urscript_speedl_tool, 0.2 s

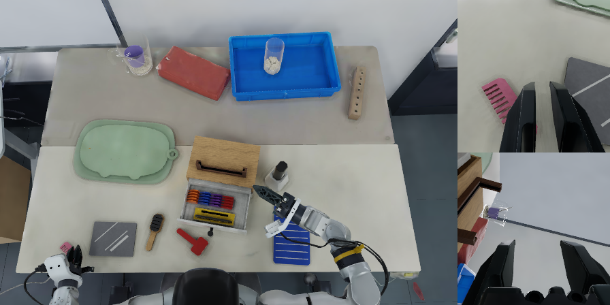R 66 865 231, -85 0 53, -14 -97 -21, 38. L -444 1033 103, -17 47 86, 97 -9 24, 11. Camera 1085, -1 94 35, 100 1 0

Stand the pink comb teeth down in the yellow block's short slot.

speedl(in_tool([0.000, 0.000, 0.000, 0.00, 0.00, 0.00]), a=5) # right
rq_move(134) # right
speedl(in_tool([-0.002, -0.014, -0.007, 0.63, 0.06, -0.31]), a=5) # left
rq_move(223) # left
